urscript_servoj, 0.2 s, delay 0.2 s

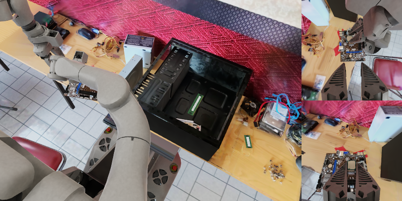R joints 0 25 -111 -61 148 -10 -62, 482 307 62, 48 16 -86, 34 -94 1, 34. L joints -75 80 175 -102 -28 27 -64, 427 438 135, 7 -17 -98, -94 -34 0, 61. Camera 51 -282 957, 45 26 -86, 50 -86 0
servoj([0.0045, 0.4400, -1.9333, -1.0610, 2.5749, -0.1777, -1.0852]) # right
rq_move(183) # right
servoj([-1.3053, 1.3980, 3.0553, -1.7760, -0.4941, 0.4728, -1.1124]) # left
rq_move(125) # left

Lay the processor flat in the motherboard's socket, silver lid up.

servoj([-0.0586, 0.4430, -1.9189, -1.0301, 2.5274, -0.1896, -1.0807]) # right
rq_move(196) # right
servoj([-1.3119, 1.4010, 3.0604, -1.7780, -0.4894, 0.4750, -1.1146]) # left
rq_move(126) # left
